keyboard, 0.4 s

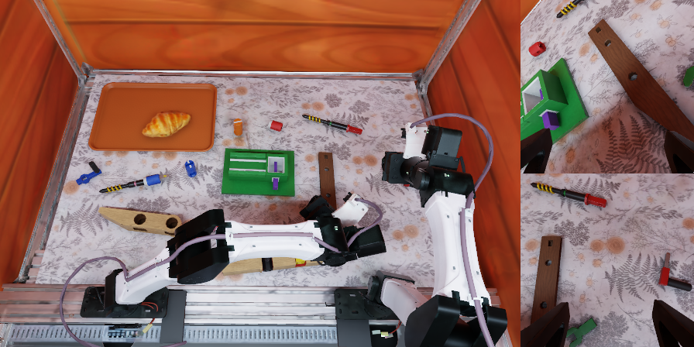R 352 755 443, 0 77 64, 100 1 -1, 60. L 187 842 356, 9 63 77, 74 47 -48, 76. Camera 957, 2 88 48, 100 -3 0

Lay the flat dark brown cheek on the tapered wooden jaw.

R> x1 L> d11 f19 w17 i2 q10 l13
